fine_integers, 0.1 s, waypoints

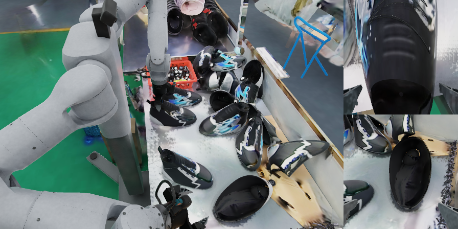R 253 -407 204, 77 29 -58, 35 -94 0, 82. L 194 143 103, -3 1 -100, -23 -97 0, 82. Camera 141 -603 850, 11 66 -74, 99 -16 0
25347,-40727,20435,-26092,-4747,-13529,8178,19437,14316,10326,-31132,3676,508,8181

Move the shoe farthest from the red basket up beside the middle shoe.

25347,-40727,20435,-26092,-4747,-13529,8178,19451,13687,14417,-31127,3645,530,8259
